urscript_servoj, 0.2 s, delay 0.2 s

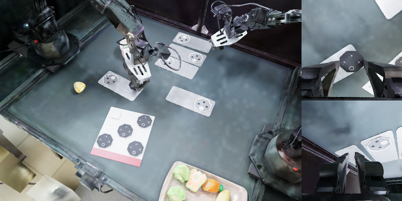R joints -47 15 21 24 23 -35, 328 -105 54, 27 46 -84, -86 50 0, 10. L joints 2 19 12 0 60 -53, 5 64 46, 0 2 -100, -59 -81 -2, 45. Camera -434 -263 683, 51 31 -81, 52 -86 0
servoj([-0.8208, 0.2646, 0.3714, 0.4176, 0.4013, -0.6185]) # right
rq_move(214) # right
servoj([0.0334, 0.3353, 0.2072, 0.0002, 1.0400, -0.9305]) # left
rq_move(68) # left

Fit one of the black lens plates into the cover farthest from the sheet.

rq_move(216) # right
servoj([0.1633, 0.3475, 0.1581, 0.0021, 1.0554, -0.4802]) # left
rq_move(86) # left
